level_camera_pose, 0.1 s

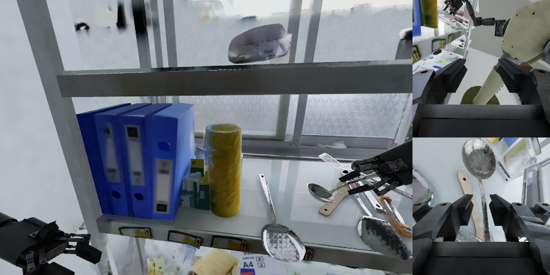R 433 325 473, -66 67 33, -21 -59 78, 28. L -263 366 263, 94 19 -27, -19 -36 -91, 54. Base. Camera 403, -1 32 95, 100 2 0
R608581368434567533479441578028 L434592316594519473481464409054 B500500500

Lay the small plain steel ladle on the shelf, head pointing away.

R608581368434567533479441578000 L434592316594519473481464409055 B490501500
